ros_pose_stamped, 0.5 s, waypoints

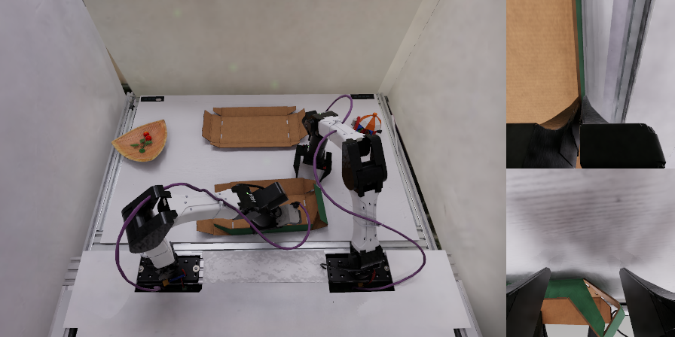R 336 -179 4, -16 7 -98, -22 -97 -3, 84. L 122 -6 32, 0 -38 -92, -100 -6 2, 2. Camera -181 18 937, 51 1 -86, 0 -100 -1
right_pose: {position: {x: 0.3357, y: -0.1789, z: 0.0037}, orientation: {x: -0.990, y: 0.111, z: 0.085, w: 0.025}}
right_gripper: {position: 0.0836}
left_pose: {position: {x: 0.1221, y: -0.0056, z: 0.0321}, orientation: {x: 0.715, y: -0.671, z: 0.136, w: 0.142}}
left_gripper: {position: 0.0025}

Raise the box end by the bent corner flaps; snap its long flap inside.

right_pose: {position: {x: 0.3224, y: -0.1779, z: -0.0021}, orientation: {x: -0.988, y: 0.106, z: 0.106, w: 0.036}}
right_gripper: {position: 0.0850}
left_pose: {position: {x: 0.1230, y: -0.0059, z: 0.0319}, orientation: {x: 0.715, y: -0.671, z: 0.136, w: 0.140}}
left_gripper: {position: 0.0000}
